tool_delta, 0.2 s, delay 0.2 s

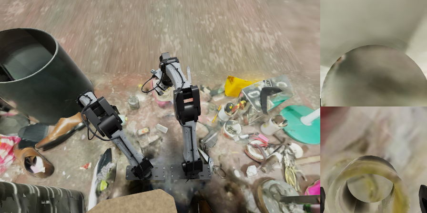R 15 820 582, -12 99 11, 70 0 71, 98. L -264 889 413, 50 87 1, -1 -1 100, 63. Camera 923, -1 87 49, 100 2 0

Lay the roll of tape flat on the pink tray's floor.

R500498503500500500500 L500500500500500500485
